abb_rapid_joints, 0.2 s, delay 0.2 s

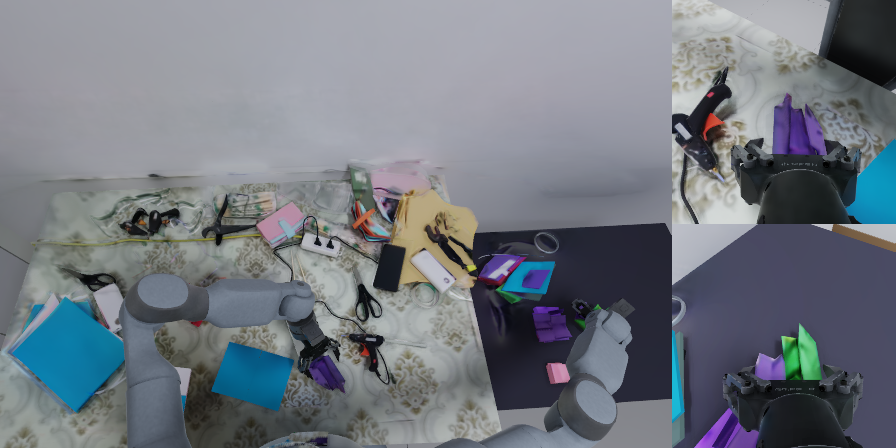R joints -25 29 -33 22 103 -31 6, 414 -895 29, 32 -44 -84, -81 -58 0, 99. L joints -19 -71 97 -90 -32 -5 51, 274 -28 67, -45 -26 -86, -54 84 3, 90. Camera 79 -47 1321, 48 -2 -88, -4 -100 0
T_ROB_R: MoveAbsJ [-25.0,28.9,-32.9,22.0,103.2,-30.6,5.7], vmax, fine, tool0;
T_ROB_R: g_MoveTo 98.8;
T_ROB_L: MoveAbsJ [-19.0,-70.6,97.3,-89.7,-31.7,-5.0,51.0], vmax, fine, tool0;
T_ROB_L: g_MoveTo 90.3;

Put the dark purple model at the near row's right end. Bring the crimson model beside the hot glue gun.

T_ROB_R: MoveAbsJ [-25.0,29.2,-33.1,21.6,103.1,-30.5,5.6], vmax, fine, tool0;
T_ROB_R: g_MoveTo 101.8;
T_ROB_L: MoveAbsJ [-18.9,-70.5,97.3,-89.5,-31.4,-5.2,51.1], vmax, fine, tool0;
T_ROB_L: g_MoveTo 92.3;
